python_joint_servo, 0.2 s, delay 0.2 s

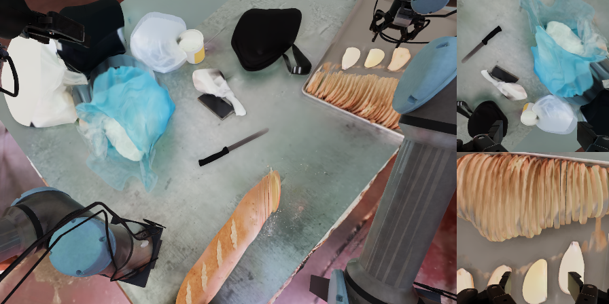R joints 85 -35 52 -107 -90 9, 829 -304 157, -1 0 -100, 24 97 -1, 72. L joints 73 -126 113 -102 -82 -16, 369 424 539, 45 1 -89, -2 100 0, 88. Camera 60 -13 892, 35 19 -92, 22 -97 -11
right.servo_j([1.481, -0.608, 0.909, -1.868, -1.577, 0.153])
right.gripper.move(0.072)
left.servo_j([1.278, -2.206, 1.967, -1.783, -1.432, -0.282])
left.gripper.move(0.088)

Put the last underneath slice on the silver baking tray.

finish()
